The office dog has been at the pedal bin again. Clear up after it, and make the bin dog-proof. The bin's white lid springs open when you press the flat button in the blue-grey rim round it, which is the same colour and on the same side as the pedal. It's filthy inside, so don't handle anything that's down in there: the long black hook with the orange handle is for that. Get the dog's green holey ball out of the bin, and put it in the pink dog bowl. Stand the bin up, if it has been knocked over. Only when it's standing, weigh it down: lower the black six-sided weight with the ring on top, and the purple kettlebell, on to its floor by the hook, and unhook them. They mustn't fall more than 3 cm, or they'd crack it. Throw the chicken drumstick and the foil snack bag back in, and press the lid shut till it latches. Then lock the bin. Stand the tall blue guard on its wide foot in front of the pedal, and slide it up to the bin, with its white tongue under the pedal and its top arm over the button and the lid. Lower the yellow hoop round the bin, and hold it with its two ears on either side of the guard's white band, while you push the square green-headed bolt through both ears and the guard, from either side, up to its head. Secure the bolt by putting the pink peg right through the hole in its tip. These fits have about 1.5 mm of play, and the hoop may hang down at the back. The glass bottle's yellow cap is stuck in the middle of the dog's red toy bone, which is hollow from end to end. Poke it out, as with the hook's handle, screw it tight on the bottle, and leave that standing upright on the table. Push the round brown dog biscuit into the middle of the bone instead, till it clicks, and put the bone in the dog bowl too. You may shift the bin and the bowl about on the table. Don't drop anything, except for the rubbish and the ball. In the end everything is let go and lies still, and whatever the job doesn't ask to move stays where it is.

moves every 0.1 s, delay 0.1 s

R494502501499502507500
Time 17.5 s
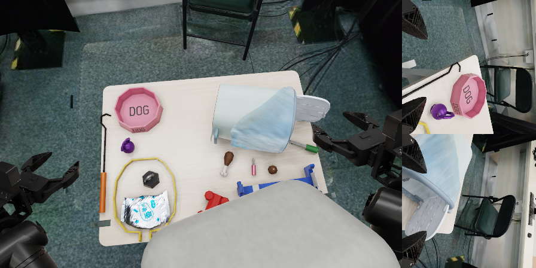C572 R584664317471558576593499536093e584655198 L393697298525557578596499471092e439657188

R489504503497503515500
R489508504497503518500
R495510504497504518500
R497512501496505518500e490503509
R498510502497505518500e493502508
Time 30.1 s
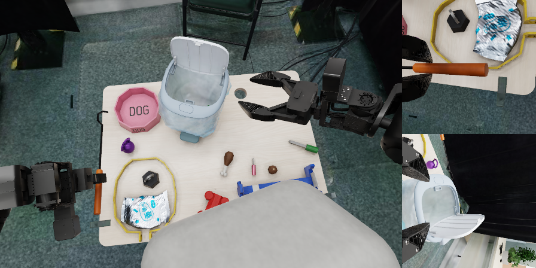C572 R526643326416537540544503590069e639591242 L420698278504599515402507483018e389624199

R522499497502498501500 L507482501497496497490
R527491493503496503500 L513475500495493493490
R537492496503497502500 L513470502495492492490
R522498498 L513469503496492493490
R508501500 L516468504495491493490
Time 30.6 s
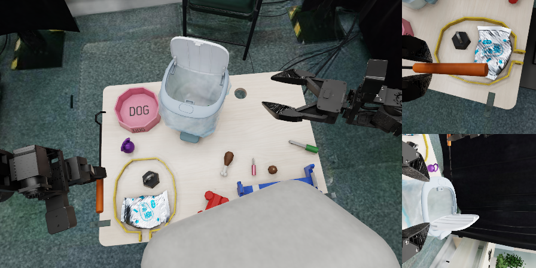C572 R538639325412531537539501592069e641588235 L426686278513599507406515471018e385616203

R500502498 L514470504496492493490
R500501498 L514471505496492493490
L516469505495491492490
L515471506496492493490e494481507
L515471507496492493490e493479508
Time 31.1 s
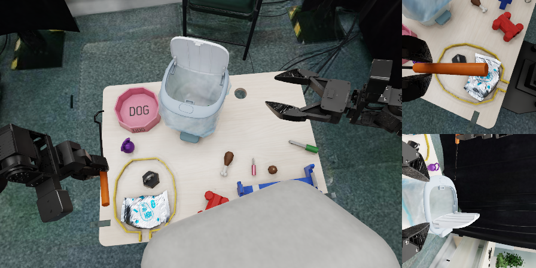C572 R539639325412531537539500592069e641588234 L433672279525597502413524456018e383611205

L516469507495491493490
L516472508495492493490
L517472508496492493490
L517470509495491492490
L516472509496492493490e498488508
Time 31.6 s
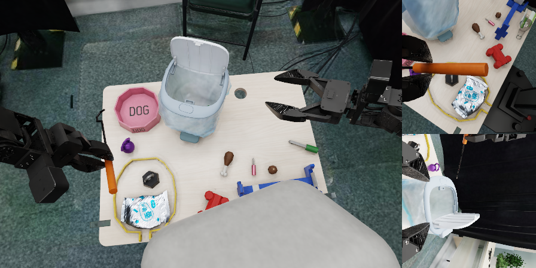C572 R539639324412531536538500592069e642588234 L442656284540592499427531439018e380603209

L516473511496492493490e499491509
L518471511495492492490
L517472510496492493490
L519472512496492492490
L520470513496492492490
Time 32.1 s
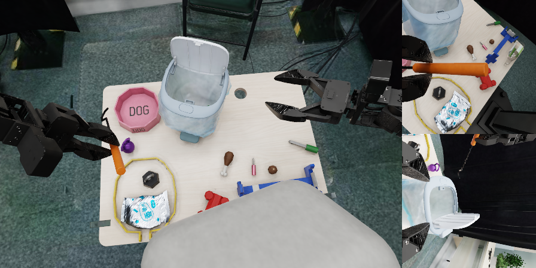C572 R539639324412531536538500592069e642588234 L450643289551586498442533426018e380602214

L520472513496492492490e503504513
L520472513496492492490e503502514
L520472514495491492490
L519473513496493492490
L520473514497493492490
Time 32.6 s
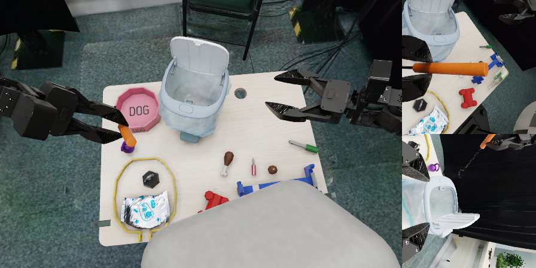C572 R539639324412531536538500592069e642588234 L459629295563578500459533415018e382605221

L521472516496491491490
L520473515496492492490
L520474516496492492490
L521473518496492491490e508501521
L519475516496493492490e508500520
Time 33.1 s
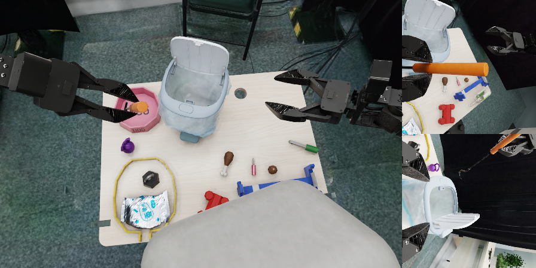C572 R539639324412531536538500592069e642588234 L468617303573568505478530407018e386608230

L519476518496492492490
L522474520495491491490
L520476518496492492490
L520477520496492492490
L520477522495492491490
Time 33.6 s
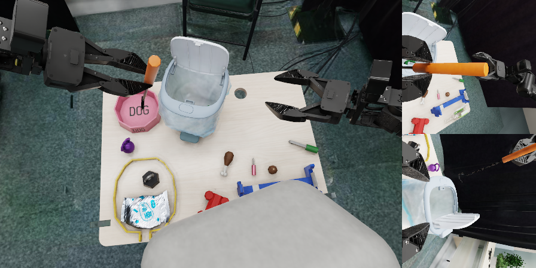C572 R539639324412531536538500592069e642588234 L476606313581558512497524403018e391609241

L519479521496493492490
L520480522496492492490
L521479524495491492490
L520481522495493492490
L519483524496493492490
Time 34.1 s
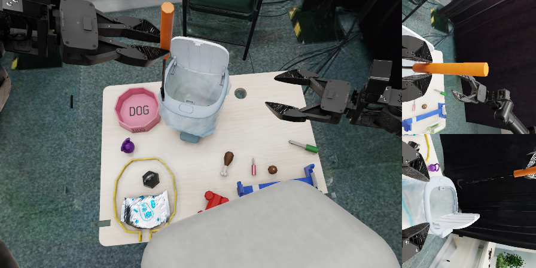C572 R539639324412531536538500592069e642588234 L485597325585548521515515402018e399610252

L519486529495491491490
L518487526495492492490
L518494526495497492490
L518500528495499491490
L513504522496500494490
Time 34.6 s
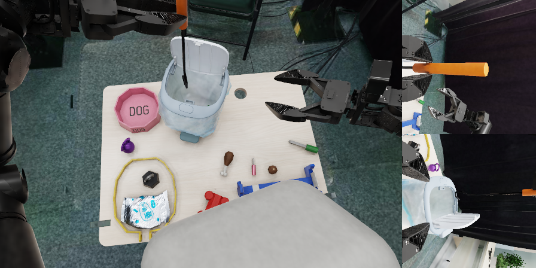C572 R539639324412531536538500592069e642588234 L492592337588539527528505404018e408611261

L507512509498507497490
L503517501500512499490
L500522502499510501490
L500513502499506501490
L500509501500505500490e505502503
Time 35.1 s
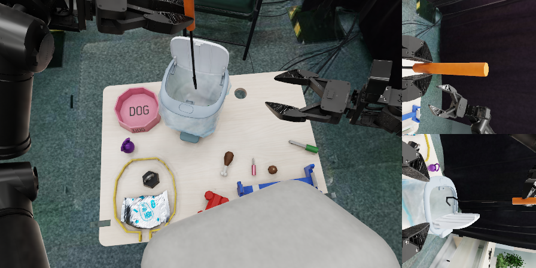C572 R539639324412531536538500592069e642588234 L495599343593535514515500401018e412613263

L501508501501506500490e506503503
L502509500500506499490
L502508500499505499490
L502506501500504500490
L502505501500503500490
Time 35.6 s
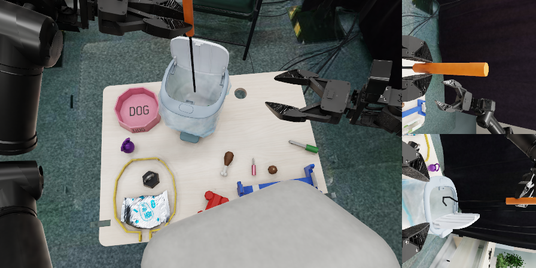C572 R539639324412531536538500592069e642588234 L494604343594534506506500400018e414613264

L502504500500503500490
L502504500500504500490
L502503500500503500490
L502501501
hold
